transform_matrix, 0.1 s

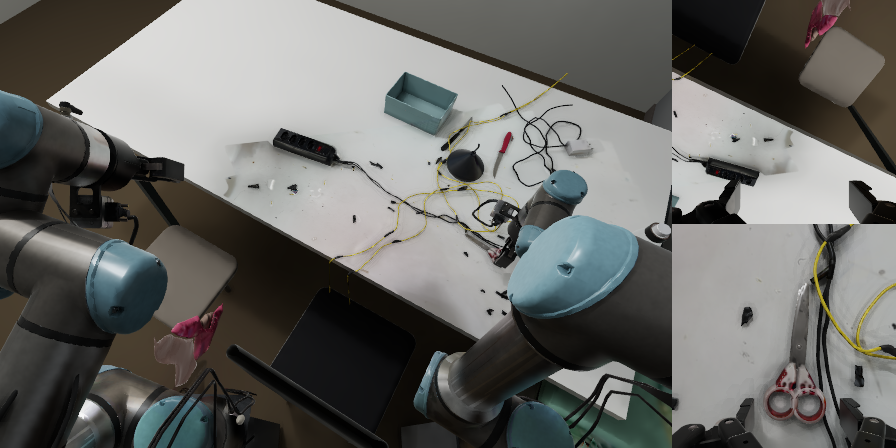R 436 -407 29, -1 0 -100, 83 -56 0, 72. L 378 355 427, 48 -1 -88, 1 100 -1, 88. Camera 0 49 952, 49 -1 -87, 1 -100 2
right matrix: 0.560 0.828 -0.006 0.436 0.828 -0.560 -0.003 -0.407 -0.006 -0.003 -1.000 0.029; gripper: 0.072
left matrix: -0.878 0.012 0.478 0.378 0.007 1.000 -0.014 0.355 -0.479 -0.009 -0.878 0.427; gripper: 0.088

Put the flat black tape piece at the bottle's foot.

right matrix: 0.399 0.917 -0.004 0.445 0.917 -0.399 -0.004 -0.377 -0.005 -0.002 -1.000 0.087; gripper: 0.068
